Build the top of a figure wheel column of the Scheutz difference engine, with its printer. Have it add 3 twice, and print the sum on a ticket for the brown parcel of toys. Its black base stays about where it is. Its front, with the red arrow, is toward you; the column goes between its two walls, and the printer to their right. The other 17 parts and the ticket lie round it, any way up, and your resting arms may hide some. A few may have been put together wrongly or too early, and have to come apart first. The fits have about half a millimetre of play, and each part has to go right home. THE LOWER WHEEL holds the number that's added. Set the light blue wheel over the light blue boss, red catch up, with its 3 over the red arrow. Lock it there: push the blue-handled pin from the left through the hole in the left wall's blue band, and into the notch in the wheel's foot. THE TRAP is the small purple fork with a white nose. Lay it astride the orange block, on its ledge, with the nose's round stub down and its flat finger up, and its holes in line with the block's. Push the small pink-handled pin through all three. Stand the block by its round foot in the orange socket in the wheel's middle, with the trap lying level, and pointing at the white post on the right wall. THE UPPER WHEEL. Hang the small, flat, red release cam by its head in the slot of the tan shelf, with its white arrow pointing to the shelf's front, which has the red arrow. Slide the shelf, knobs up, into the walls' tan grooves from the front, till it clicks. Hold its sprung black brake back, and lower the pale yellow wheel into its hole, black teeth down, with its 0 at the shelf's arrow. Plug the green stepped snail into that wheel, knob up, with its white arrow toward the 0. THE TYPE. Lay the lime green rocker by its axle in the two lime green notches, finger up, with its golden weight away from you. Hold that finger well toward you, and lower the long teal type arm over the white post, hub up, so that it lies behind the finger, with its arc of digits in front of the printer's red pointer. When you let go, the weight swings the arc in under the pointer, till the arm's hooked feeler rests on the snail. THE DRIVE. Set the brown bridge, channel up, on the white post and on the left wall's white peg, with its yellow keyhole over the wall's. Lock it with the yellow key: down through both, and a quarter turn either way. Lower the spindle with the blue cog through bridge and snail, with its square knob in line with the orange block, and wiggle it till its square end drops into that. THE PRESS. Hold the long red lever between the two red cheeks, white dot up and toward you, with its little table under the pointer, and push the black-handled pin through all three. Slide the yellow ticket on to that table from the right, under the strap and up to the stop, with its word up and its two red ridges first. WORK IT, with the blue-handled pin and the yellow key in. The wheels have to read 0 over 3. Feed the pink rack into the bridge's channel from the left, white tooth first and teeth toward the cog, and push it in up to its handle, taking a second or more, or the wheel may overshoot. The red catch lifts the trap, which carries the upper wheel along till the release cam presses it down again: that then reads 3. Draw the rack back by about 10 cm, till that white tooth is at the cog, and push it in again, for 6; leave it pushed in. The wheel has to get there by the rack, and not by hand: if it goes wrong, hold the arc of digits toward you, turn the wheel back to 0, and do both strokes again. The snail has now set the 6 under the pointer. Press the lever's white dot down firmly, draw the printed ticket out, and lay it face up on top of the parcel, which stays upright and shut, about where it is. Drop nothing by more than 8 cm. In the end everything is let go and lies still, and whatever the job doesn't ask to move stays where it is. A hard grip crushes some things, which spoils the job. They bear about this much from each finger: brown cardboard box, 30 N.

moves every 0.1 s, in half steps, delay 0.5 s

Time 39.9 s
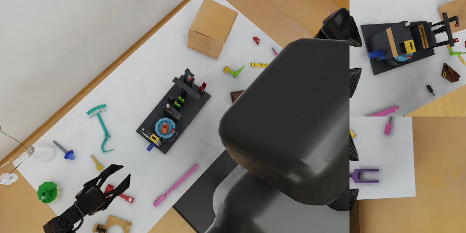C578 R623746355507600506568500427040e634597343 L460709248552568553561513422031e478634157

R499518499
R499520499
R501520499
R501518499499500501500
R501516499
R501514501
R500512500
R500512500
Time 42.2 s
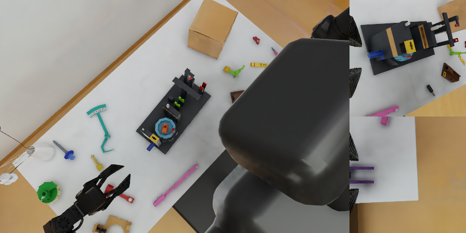C578 R623758354506600505568500427040e626607346 L460709248552568553561513422031e478634157

R497500503500500500489
R497500503500500500489
R497500503501500501489
R497500503
hold
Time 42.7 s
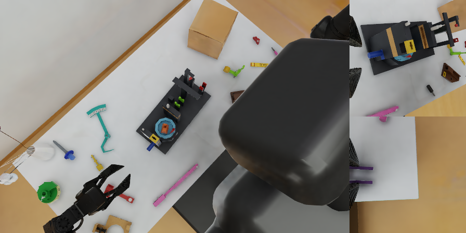C578 R623759354506600505568500427024e625607347 L460709248552568553561513422031e478634157

R497500503
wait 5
R496472501
R494446500
R464440477499516499490
R428446450499530499490
R390456433499536501490
R386460429499542499490
R378464424497544500490
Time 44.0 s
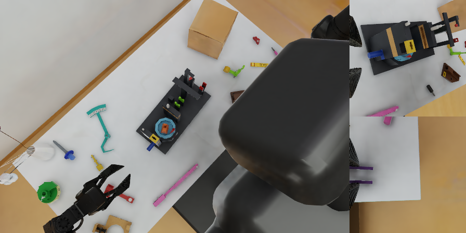C578 R622754354506600505569500428024e626605347 L460709248552568553561513422031e478634157

R377466426497548500490
R381468424497552500490
R383470423497556497490
R388470423496560496490
R387468424497564497490
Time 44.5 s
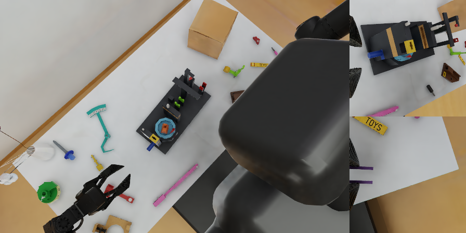C578 R602742337511599501537497407024e624602349 L460709248552568553561513422031e478634157

R390470424497564497490
R397472423496564496490e478548485
R398470421496566496490e484552479
R402470414494568494490
R399468411494566494490
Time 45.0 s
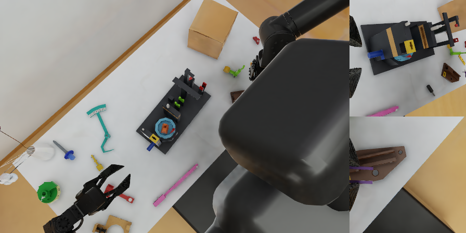C578 R573733317513599492482495402024e612612351 L460709248552568553561513422031e478634157

R396468411493564496490
R398466410493562499490
R398466410494560497490
R391468414493556496490e444586429
R383470420491554497490e432584418
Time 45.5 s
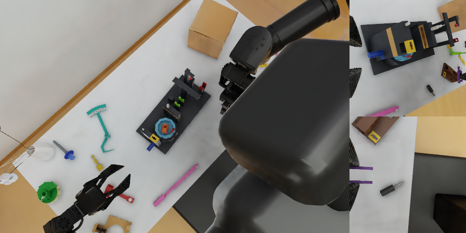C578 R546725299510598483427496432024e605624347 L460709248552568553561513422031e478634157

R375486454493552499490
R371500490494548497490
R380518535497542497490
R394526559497536500490
R429540554500526500490
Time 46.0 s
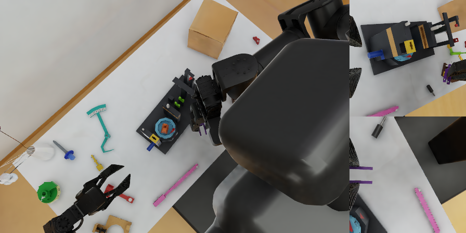C578 R515718280502597476401498486024e590641334 L460709248552568553561513422031e478634157

R460546530500514500490
R485528510
R496508504
hold
hold
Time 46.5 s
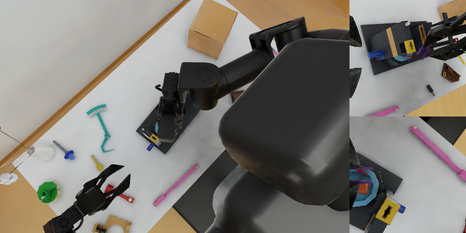C578 R492723287496597474401500517024e577648325 L460709248552568553561513422031e478634157

hold
R497502500497498500490
R499506499494494500490
R497508503494494500490
R499506504494494500490
R497504506
R499502507
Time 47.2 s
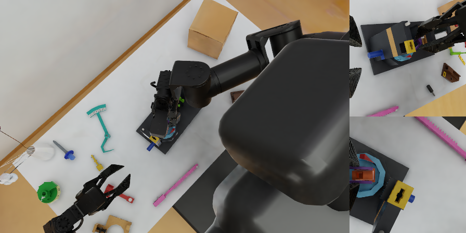C578 R491727288496596473402501518024e574648324 L460709248552568553561513422031e478634157

hold
hold
hold
hold
hold
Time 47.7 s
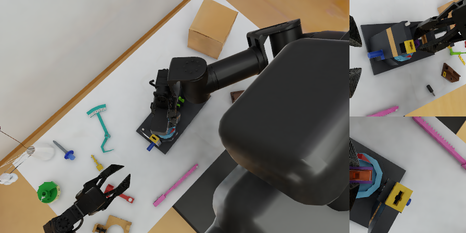C578 R490729288497595470401502514024e574648325 L460709248552568553561513422031e478634157

hold
R500502500
R500506500
R500508500
R500508497
R500508497
R500508494
R501508496
R501510493
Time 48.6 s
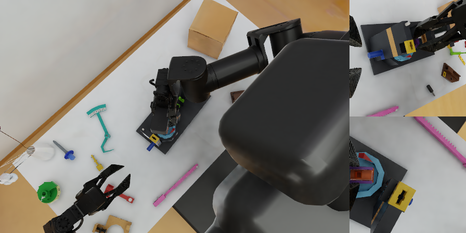C578 R490730289497595470401501514024e574648325 L460709248552568553561513422031e478634157

R501510493
R501508493
R501508493
R501510493
R501510493
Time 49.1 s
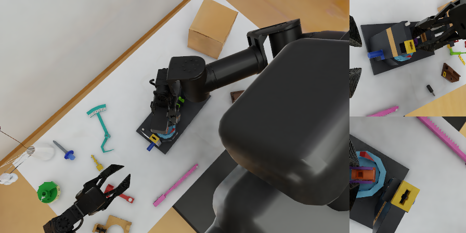C578 R490731289497595470401501514024e574648324 L460709248552568553561513422031e478634157

R501508493
R501506493
R501506493
R501508493
R501508493
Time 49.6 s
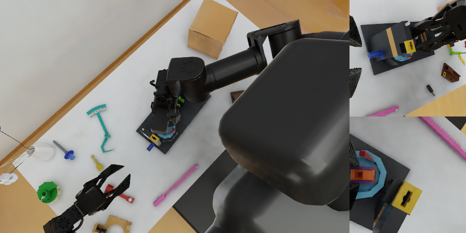C578 R490733289497595470401501514024e573648324 L460709248552568553561513422031e478634157

R501508493e494496506
R500508494e493496504
R500504500
hold
hold
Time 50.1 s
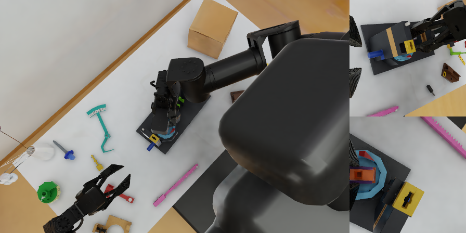C578 R490735289497595470401501514024e573648324 L460709248552568553561513422031e478634157

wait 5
R500500500
R499498501
R499500501500500500514
R499500501500500500509
R499500501500500500506
hold
hold
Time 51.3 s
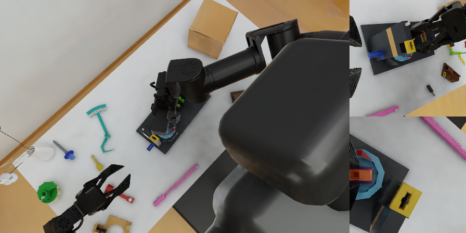C578 R490735288497595469401501514024e572648324 L460709248552568553561513422031e478634157

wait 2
R500482503
R500468508
R500456520
R503448523
R534462491504500501494
R564480459509496503494
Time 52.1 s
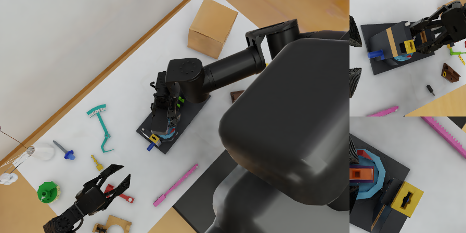C578 R490734288497595469401502513032e573647325 L460709248552568553561513422031e478634157

R605492429511492500495
R620492424514490500500
R632504469516488498500
R635516522517488500500e608478515
R631524568523490500500e614462526
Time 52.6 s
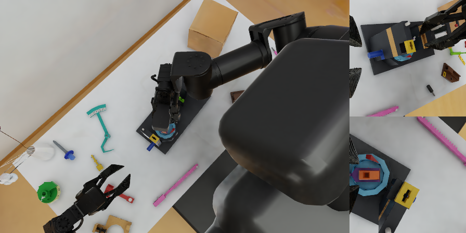C578 R495724288495596473401499513028e580646328 L460709248552568553561513422031e478634157

R629528574521488498500
R622528584524488498500
R620526588528488499500
R622526584528488499500
R625526581525486500500
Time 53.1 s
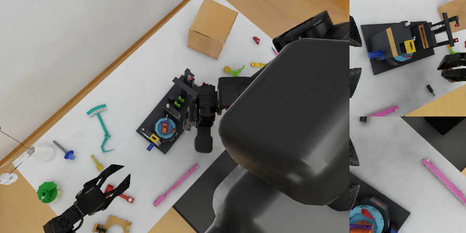C578 R524724287494599490400494503026e600643330 L460709248552568553561513422031e478634157

R625526584527486498500
R625526587528488497500e566434497
R625526584527488498500e559440493
R629526582527488498500
R629524585527488498500
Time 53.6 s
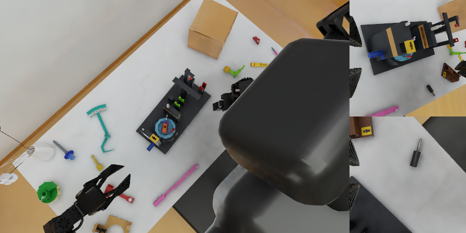C578 R550730309490599513401491489026e621628336 L460709248552568553561513422031e478634157

R626526583524488498500
R625524584524488498500
R623522583524488498500
R622524581521490498500
R619524581520490497500
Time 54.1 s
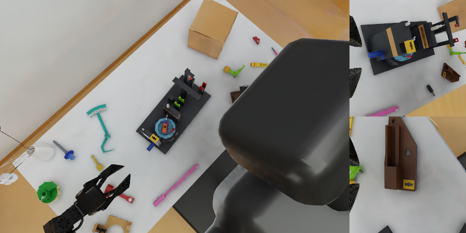C578 R577736332484592536403493475026e634615336 L460709248552568553561513422031e478634157

R613526578517492497500
R606528574514494500500
R565534560510496498500
R526542548506498497500
R499526524e500524483
